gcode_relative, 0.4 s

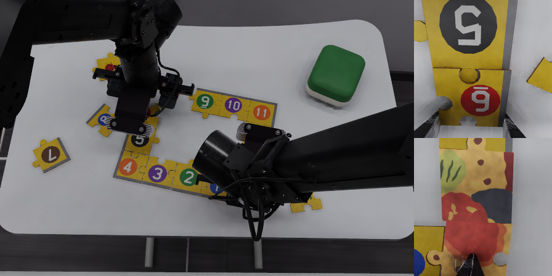R 213 -72 14, 29 -3 -96, -19 -98 -2, 0. L 382 107 15, 1 0 -100, 21 98 1, 50. Camera -12 10 711, 42 -2 -91, 0 -100 2

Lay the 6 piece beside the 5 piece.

T2 G91 G1 X-1.6 Y-2.9 Z-1.9 A-0.1 B-0.2 C0.0 S39.7
